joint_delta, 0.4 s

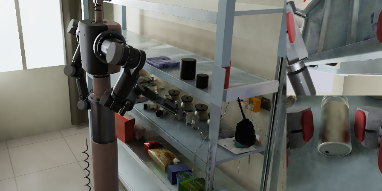R joints -110 113 -149 80 -70 -52 -124, 490 -47 32, 76 23 -60, 27 -96 -3, 57. L joints -63 -90 143 -42 2 -88 -99, 302 79 182, 68 -64 37, 9 57 82, 106. Torso joints 233. Base. Camera -518 -1726 869, 38 86 -34, 91 -41 0

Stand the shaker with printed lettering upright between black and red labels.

R513501500473492499526479 L500500500500500500500499 B500500500
